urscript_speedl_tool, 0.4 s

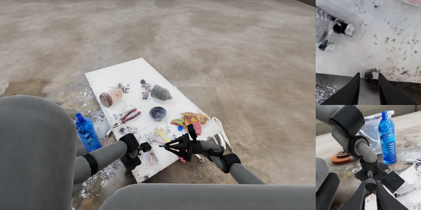R 47 578 333, -100 0 1, 1 21 98, 13. L -120 751 326, -1 100 0, 60 0 -80, 25. Base. Camera 767, 1 71 71, 100 -1 0

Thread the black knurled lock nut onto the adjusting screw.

speedl(in_tool([0.000, 0.000, 0.000, 0.00, 0.00, 0.00]), a=5) # right
rq_move(255) # right
speedl(in_tool([0.001, -0.005, -0.002, 0.00, 0.01, -0.01]), a=5) # left
rq_move(181) # left
set_base([0.000, 0.000, 0.000])
